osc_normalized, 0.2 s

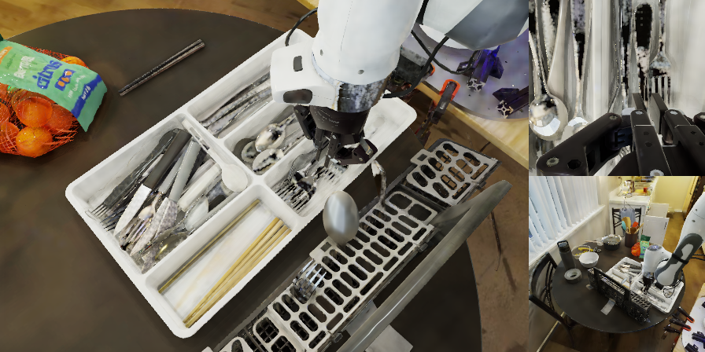R 403 42 42, -2 1 -100, -8 100 1, 12. Camera 668 192 536, -31 -34 -89, -75 66 0

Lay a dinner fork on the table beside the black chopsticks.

[-0.002, 0.003, -0.007, 0.000, 0.000, 0.000, 0.70]
